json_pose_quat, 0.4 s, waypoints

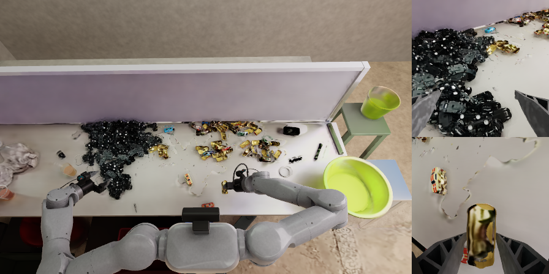R 335 -116 86, 20 58 -79, 20 -81 -55, 30. L 358 508 186, 72 -37 -59, -46 -89 0, 83. Camera -112 -24 1333, 52 1 -85, 0 -100 -1
{"right": {"position": [0.335, -0.116, 0.086], "rotation": [0.302, -0.943, -0.064, -0.126], "gripper": 0.030}, "left": {"position": [0.358, 0.508, 0.186], "rotation": [0.107, 0.865, -0.214, 0.442], "gripper": 0.083}}

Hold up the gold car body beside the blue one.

{"right": {"position": [0.332, -0.094, 0.099], "rotation": [0.466, -0.850, -0.154, -0.192], "gripper": 0.000}}
